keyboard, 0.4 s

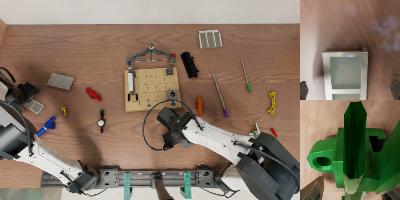R 170 768 119, 31 94 13, -37 0 93, 59. L -539 759 254, -17 98 10, 47 -1 88, 89. Camera 784, 0 94 33, 100 0 0

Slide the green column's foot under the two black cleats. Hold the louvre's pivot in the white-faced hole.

R> r1 L> x1
